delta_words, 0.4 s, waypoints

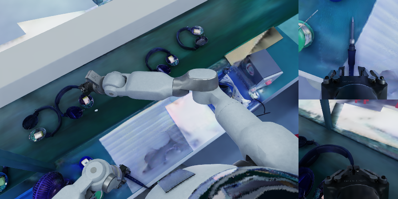R -357 937 458, -73 63 27, 35 0 94, 3. L -99 985 36, 21 98 3, 46 -13 88, 36. Camera 1008, 0 92 39, 100 0 0

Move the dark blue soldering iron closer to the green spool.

R right 0 tipaway 0 close 3 L right 1 down 7 away 1 tipleft 1 close 1
